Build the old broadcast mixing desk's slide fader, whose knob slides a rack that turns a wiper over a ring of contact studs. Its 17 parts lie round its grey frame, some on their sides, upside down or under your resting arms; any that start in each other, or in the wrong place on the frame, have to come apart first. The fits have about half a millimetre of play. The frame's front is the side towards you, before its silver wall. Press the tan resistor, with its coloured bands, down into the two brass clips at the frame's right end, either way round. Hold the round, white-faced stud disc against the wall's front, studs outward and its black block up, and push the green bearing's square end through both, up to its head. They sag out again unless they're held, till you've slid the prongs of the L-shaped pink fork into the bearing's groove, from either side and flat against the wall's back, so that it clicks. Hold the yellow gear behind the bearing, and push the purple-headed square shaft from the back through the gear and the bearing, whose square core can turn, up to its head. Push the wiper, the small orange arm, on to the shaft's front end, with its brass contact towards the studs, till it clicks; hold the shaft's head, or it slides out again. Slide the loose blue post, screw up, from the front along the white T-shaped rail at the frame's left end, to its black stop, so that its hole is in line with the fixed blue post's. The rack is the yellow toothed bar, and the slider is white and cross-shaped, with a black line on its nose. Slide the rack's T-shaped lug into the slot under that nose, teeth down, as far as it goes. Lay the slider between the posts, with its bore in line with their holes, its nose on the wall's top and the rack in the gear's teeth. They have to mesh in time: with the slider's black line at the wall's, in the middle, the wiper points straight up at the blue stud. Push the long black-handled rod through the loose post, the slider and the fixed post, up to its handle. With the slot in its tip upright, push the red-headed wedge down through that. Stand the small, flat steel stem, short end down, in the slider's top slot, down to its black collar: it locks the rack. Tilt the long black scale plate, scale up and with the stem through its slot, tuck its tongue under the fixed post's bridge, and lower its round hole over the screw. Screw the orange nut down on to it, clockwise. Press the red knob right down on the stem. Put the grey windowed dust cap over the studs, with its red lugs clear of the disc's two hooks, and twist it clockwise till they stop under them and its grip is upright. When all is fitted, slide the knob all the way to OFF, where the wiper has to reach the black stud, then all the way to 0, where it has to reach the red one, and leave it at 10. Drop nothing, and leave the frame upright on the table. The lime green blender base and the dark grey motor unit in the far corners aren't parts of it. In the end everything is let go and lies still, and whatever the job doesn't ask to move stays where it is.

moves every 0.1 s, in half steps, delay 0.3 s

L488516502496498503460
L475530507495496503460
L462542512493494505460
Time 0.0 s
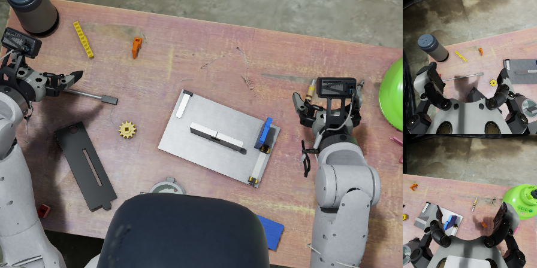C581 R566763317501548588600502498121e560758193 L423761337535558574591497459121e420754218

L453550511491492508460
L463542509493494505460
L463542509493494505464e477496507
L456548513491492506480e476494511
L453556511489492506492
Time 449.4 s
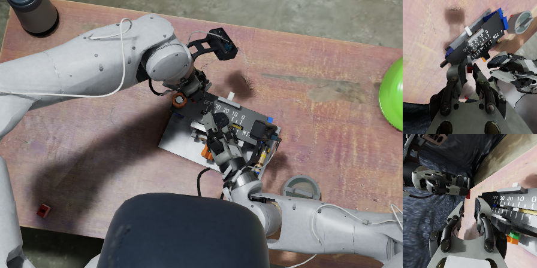C581 R502773307468513594552585505023e598725237 L503772317533594490550474417011e420676287

L512494500498492498490
L514494499498492498490
L512494500498494498490
L508496498
hold
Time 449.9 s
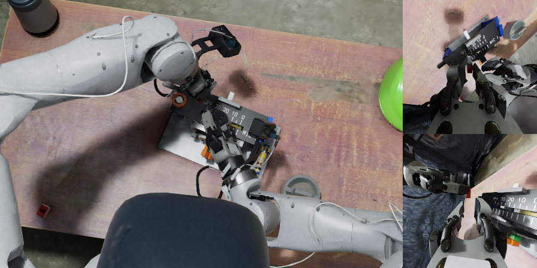C581 R501773308468513594552585505023e598725238 L506770317534594491555472421011e421676287

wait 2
R494500509500506502500
R489502518502510502500
R488504511502506502500
R491506508
R494504509
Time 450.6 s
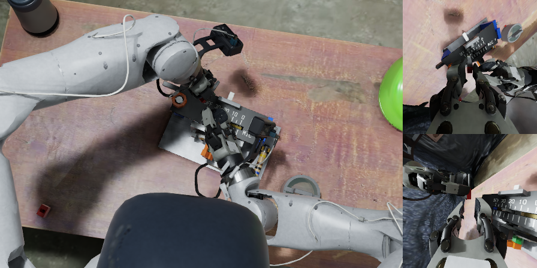C581 R501772310472512595551586504023e596726238 L507770317535593491556472422011e421676288

R494504511
R495502507
R496502509
R496502511
R496500513
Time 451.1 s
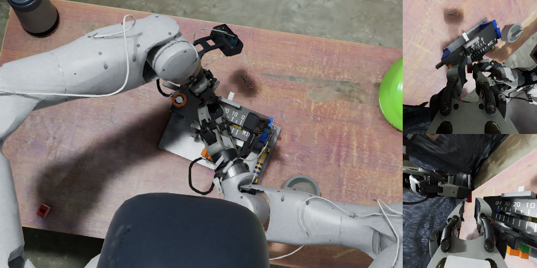C581 R499773312473512595551586504023e593728240 L507770317535593491556472422011e421676288

R497500507
hold
R500500500500500500477
R500500500500500500477
R500500500500500500489
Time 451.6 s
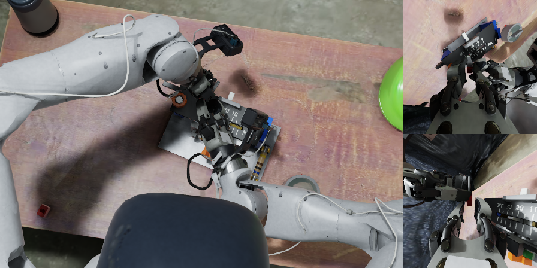C581 R498774315473512595551586504023e592728241 L507770317535593491556472422011e421676288

R500500500500500500491
R500500500500500500491
R500500500500500500491
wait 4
L500500500500500500514
L500500500500500500508
L500500500500500500505
hold
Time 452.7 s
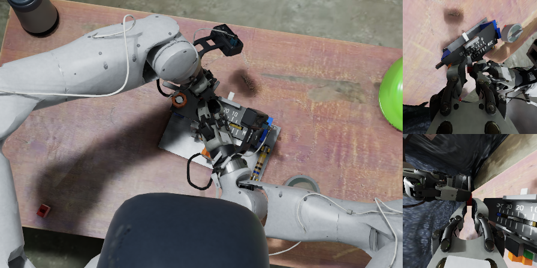C581 R498774315473512595551586504010e592728241 L507770317535593491556472422012e421676288

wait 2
L496488503
L491474504
L487462507
L487458507
L491464506
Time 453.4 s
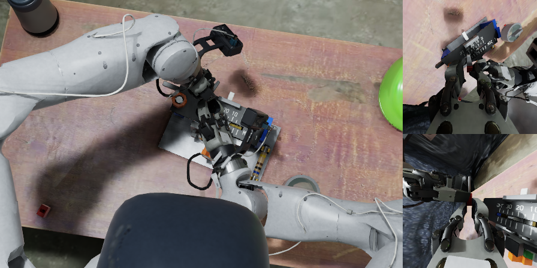C581 R498774315473512595551586504010e592728241 L506768317534593490556471422019e420675287

L493472505
L495486503
L498494502
hold
hold
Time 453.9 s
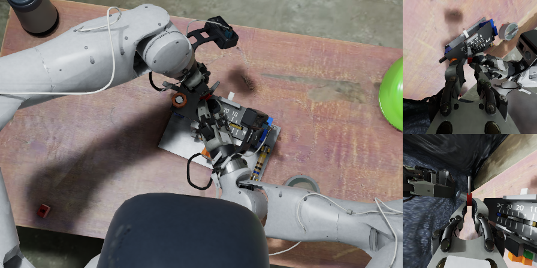C581 R498774315473512595551586504010e592728241 L504761318535593491556471422019e417672286

R510502498491500508491 L486504493498494500529
R517504495483500516491 L472512483496486501529
R529504494480500520491 L454522474495478503518
R531504494478498523491 L445528468493474504500
R526502497486500513491 L460520475493482504500
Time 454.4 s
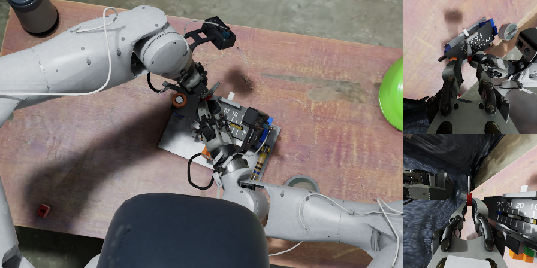C581 R499774314471516594546589498010e594727240 L501762317535593491560471425044e414672286

R526500497486500513491 L460522475493482504500
R523502491481498518491 L451526469493476504500
R526500497485500515491 L451526471493478504500e449522481
R526500497485500515491 L453526470492478502500e451524479
R527502495481500518491 L451528467490474502500
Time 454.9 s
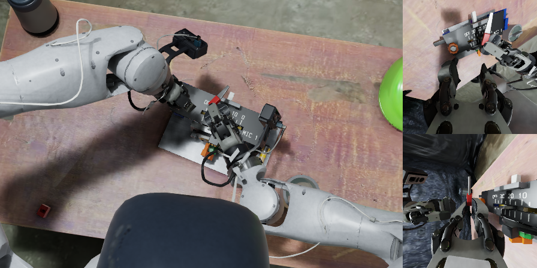C581 R503775312466526590531594485010e601723235 L491767311534594493573469440046e405673283

R526502497485500515491e522492469 L453524470493478504500
R526502497485500515491e522492469 L453524470493478504500
R527508491479500518491 L448528465491474504500
R525504493485500515491 L453526468493478504500
R526502495485500515491 L453526468493478504500e457524470
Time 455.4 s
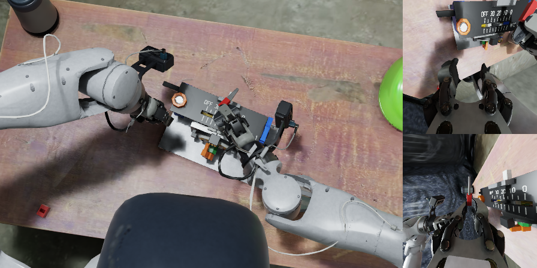C581 R508775310459535585515594469010e607719229 L477774304533594494586468461046e392677277

R525504493480498520491 L447528468491474504500e454526462
R526502497485500515491 L456526472492478502500
R531504500484502513491 L458524472492478502500
R527504495481500518491 L448528465491472504500
R526502499485500515491 L453526468493478504500
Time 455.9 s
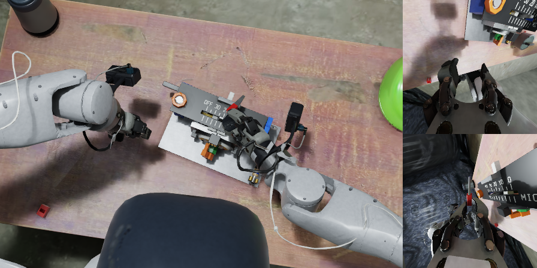C581 R513776307452541578501589454010e612715223 L464781296531595494593468483046e381682269

R528504499484500513491 L455526468493478504500
R528504497481498518491 L446528466491472504500
R528504497485500515491 L453526468493478504500
R528506499484500513491 L453526470493478504500
R527506493481498518491 L448528465491474504500
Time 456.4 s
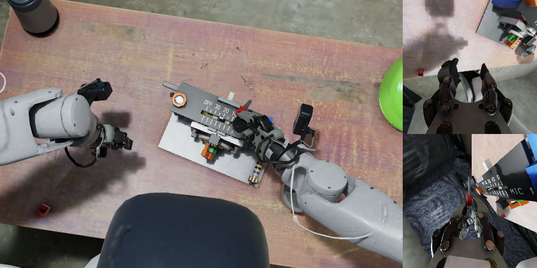C581 R518775305443544569487578439010e614712219 L452787289530595494595471507046e373684260

R528504499484500513491 L451526469491476504500
R528506499482502514491 L453524468493476504500
R526504495481500518491 L446528466493474504500
R526506497485500515491 L453526467491478504500
R526506497483500516491 L455524468491478504500
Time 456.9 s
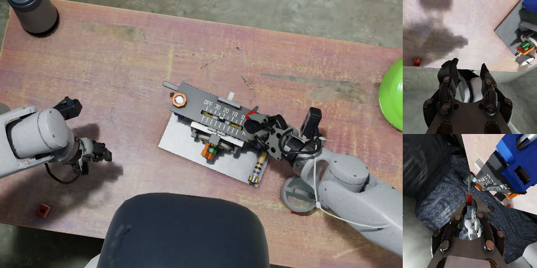C581 R523776304435546561477565427010e616710217 L440793282528596495592474529046e367686250

R525506493479498518491 L447528468493474505500
R526506495484500513491 L451526469493476504500
R526506497484500513491e500506490 L453526468493476504500
R525506493479500518491e498510492 L447528468491474504500
R526508495483502516491 L453524468491478504500
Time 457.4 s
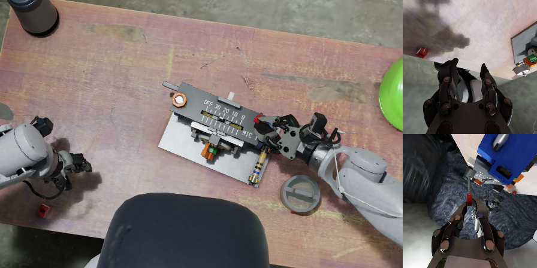C581 R528775302428544553470549418010e616709215 L428799275527596494585479548046e363686241

R525510493485500515491 L451526471493476505500
R525508493482498520491 L446528466493472504500
R521508494483498516491 L451526467493478504500
R519510494482500514491 L451526469493478505500
R519510494483500516491 L451526469493476504500
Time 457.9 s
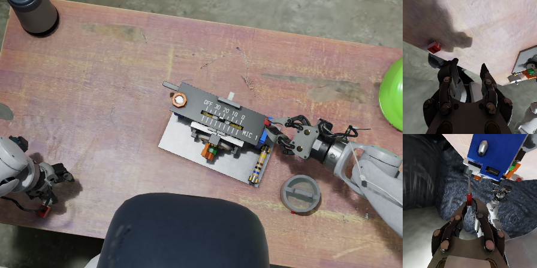C581 R534775301419538545464528411010e616711215 L415806267525596493571486569046e360685234

R519514494484498513491 L451524467491476504500
R509512494491498506491 L472514481495488503500
R502514498 L477512486496492503500
R500516498 L477512486496488503500
R500518498 L474514483496488503500
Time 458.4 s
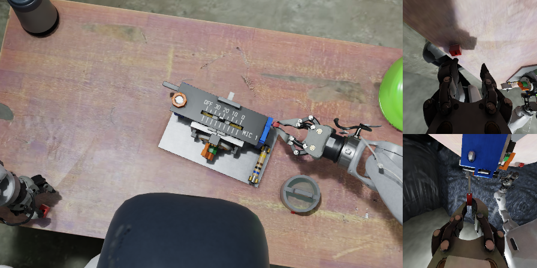C581 R539776300415534539463513408010e615712216 L404811260524597491558493581046e359684229

R499516496498500500491 L479512486498490502500
R499514496 L481508487496492503500
R499512496 L486506491498494500500
R499508496 L488506492498496500500
R499504496 L487506488496494501500
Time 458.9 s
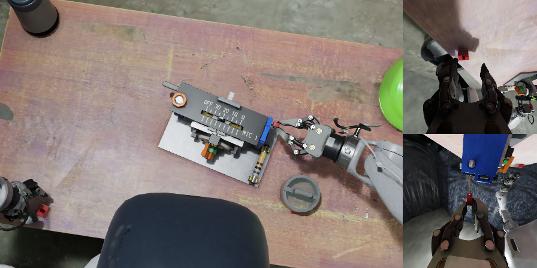C581 R539779301415534539463513408010e615713217 L400813257523597492552495585046e359684228

R499504496 L488506490498494500500
R499504496 L488508490498494502500
R499504496 L490506492
R499504496 L495502495
R499504496
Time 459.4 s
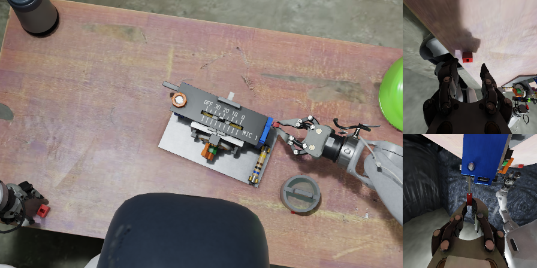C581 R539779301415534539463513408010e614714218 L397815256523597491547497588046e359684227

hold
hold
hold
hold
hold
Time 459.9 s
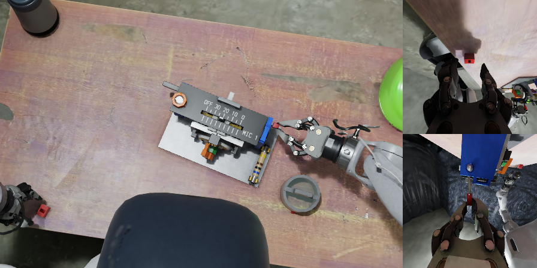C581 R539780300415534539463512408010e614714218 L396815255523597491546497589046e359684227

hold
hold
R502506502
R502512502498498500491
R500508502
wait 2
R500502502
hold
R500504500
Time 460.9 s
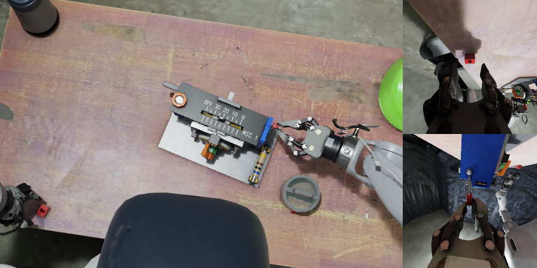C581 R539781300414535538464512407010e614715218 L396815255523597491546497589046e359683227

R500504500
R500506500
R500506500
R500506500
R500508498
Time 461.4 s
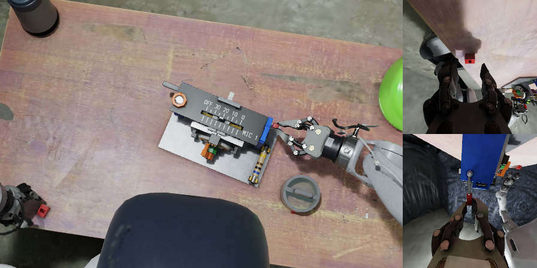C581 R539782301414535538464512407010e613715219 L396815255523597491546497589046e359683227

R500510498
R500510498
R500504500
hold
hold
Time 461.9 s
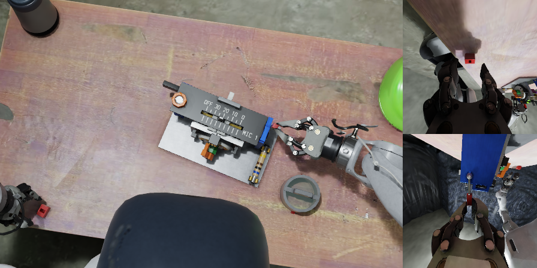C581 R539783301414534538464512407010e613716219 L396815255523597491546497589046e359683227

hold
R500504502495500503491
R501508506487500505491
R502508508485500505491
R500506508487500505491
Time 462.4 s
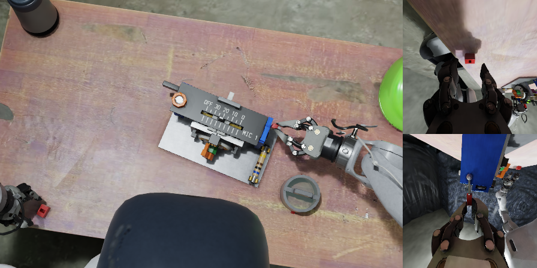C581 R539784301414534537464510407010e612716220 L396815255523597491546497589046e359683227

R499508506491500504491
R499508504
R498510502
R500510500
R498512500
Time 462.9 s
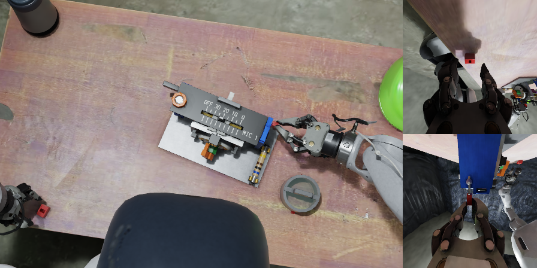C581 R539786303413535534463499407010e611718222 L396815255523597491546497589046e359683227

R498512500
R500508500
R498506500
R498504500
R500504500
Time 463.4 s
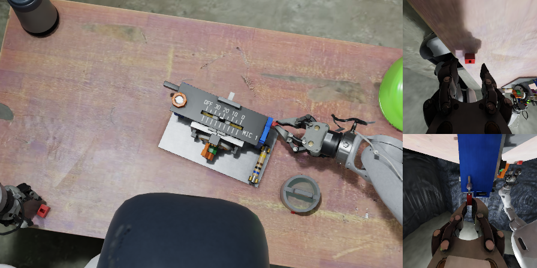C581 R540787303412534534463499407010e610719223 L396815255523597491546497589046e359683227

R500504500
R498504500
R498504500
R500504500
R500504500
R498504500
R498504500
R500504500
R500504500
hold
R500500500
R500500500500500500514
R500502500500500500508
R500500500500500500505
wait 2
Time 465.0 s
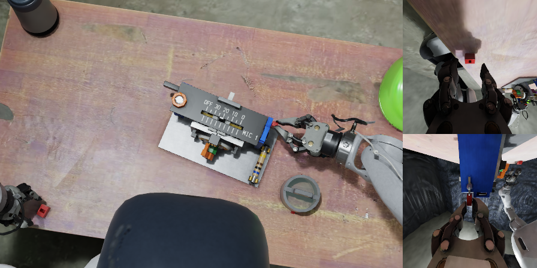C581 R540788303412534534463499407018e610719223 L396815255523597491546497589046e359683227

hold
R513494493
R524492489
R521494494
R517494495
R517492495
R521492494
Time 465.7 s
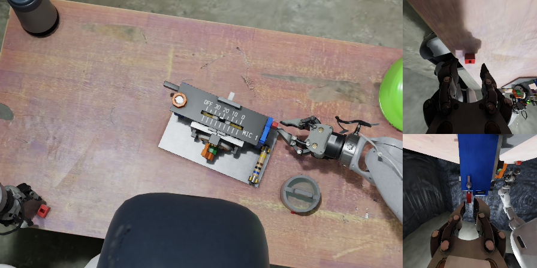C581 R543787301413534534463499407018e611718222 L396815255523597491546497589046e359683227

R518492497
R514494497
R511494496
R513494495
R513494495
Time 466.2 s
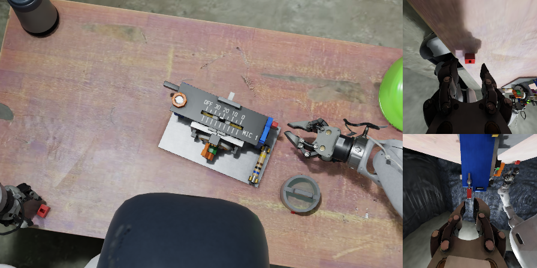C581 R546786300412534534463499407018e612717220 L396815255523597491546497589046e359683227

R510494498
R504496501
R502496502
hold
hold
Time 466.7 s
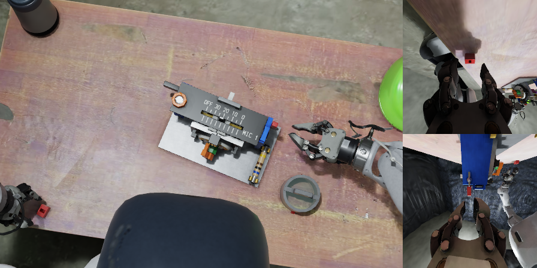C581 R548785299412534534463499407018e613716219 L396815255523597491546497589046e359684227

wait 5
L504514499
L505528497
L505522493
L503518493
L504518497
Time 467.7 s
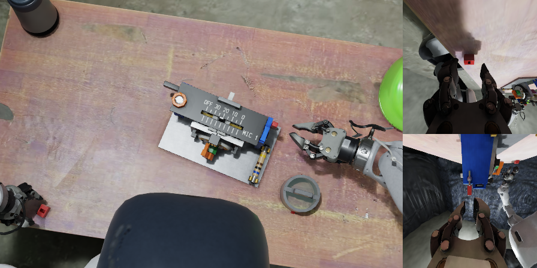C581 R548785299412534534463499407018e613716219 L397818255523597492546497589046e359684229

L503518495
L503516495
L501512496
L502510498
L502512498
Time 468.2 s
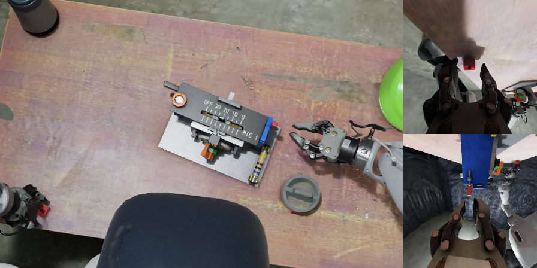C581 R548785299412534534463499407018e613716219 L398822254523597491546497589046e361687234

L504514497
L501510496
L502504498
hold
L500500500500500498460
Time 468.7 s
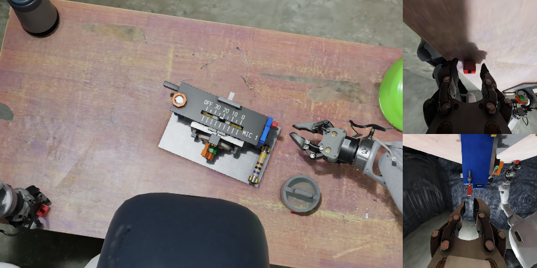C581 R548785299412534534463499407018e613716219 L399824254523597491547497588046e361688236

L500500500500500498460
L498502500500500500467
L500502498500500500472
L500502498500500500472
L500502498500500500472
